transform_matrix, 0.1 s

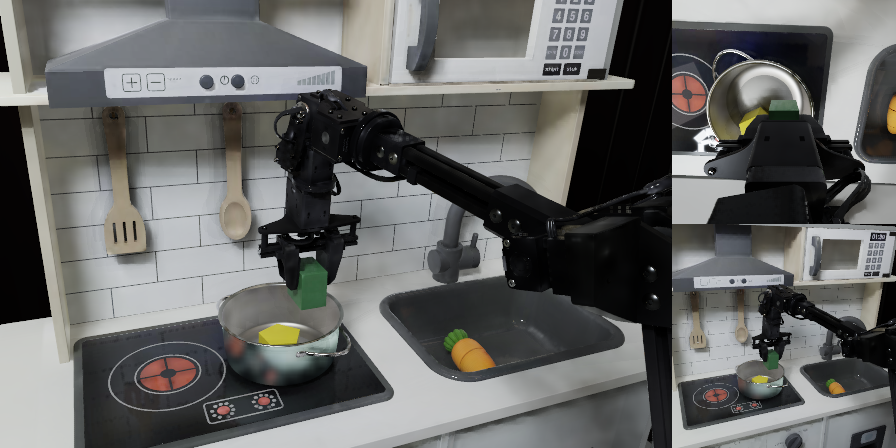R 376 84 94, 9 1 -100, -2 -100 -1, 26. Camera -99 289 356, 83 -41 -38, -42 -90 4
matrix: 0.996 -0.016 0.092 0.376 -0.017 -1.000 0.007 0.084 0.092 -0.008 -0.996 0.094; gripper: 0.026

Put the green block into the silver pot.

matrix: 0.993 -0.061 0.103 0.384 -0.061 -0.998 0.000 0.093 0.103 -0.006 -0.995 0.072; gripper: 0.000
